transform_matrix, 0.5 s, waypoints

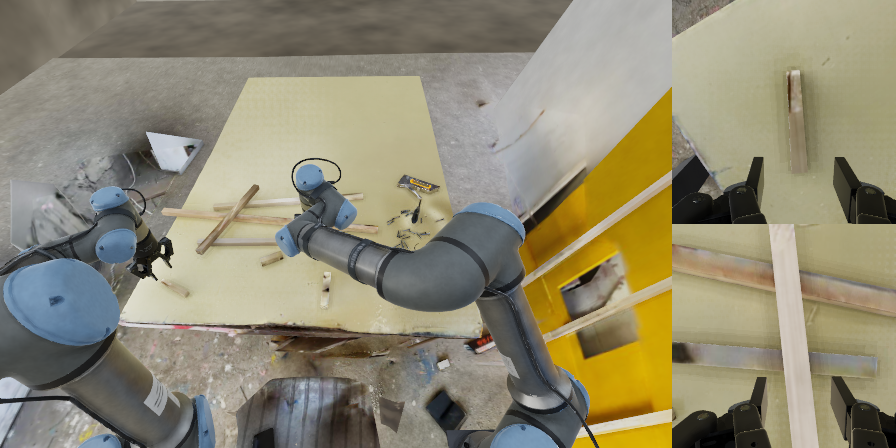R 681 10 79, 23 1 -97, 6 -100 1, 45. L 507 493 98, -5 0 -100, 84 -54 -4, 49. Camera -42 -68 951, 65 1 -76, -2 -100 -3
right matrix: 0.972 0.057 0.228 0.681 0.057 -0.998 0.005 0.010 0.228 0.008 -0.974 0.079; gripper: 0.045
left matrix: 0.541 0.839 -0.049 0.507 0.840 -0.542 0.001 0.493 -0.026 -0.042 -0.999 0.098; gripper: 0.049

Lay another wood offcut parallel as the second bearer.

right matrix: 0.904 0.150 0.400 0.807 0.139 -0.989 0.056 0.026 0.404 0.005 -0.915 0.073; gripper: 0.044
left matrix: 0.491 0.869 -0.068 0.515 0.869 -0.493 -0.026 0.495 -0.057 -0.046 -0.997 0.063
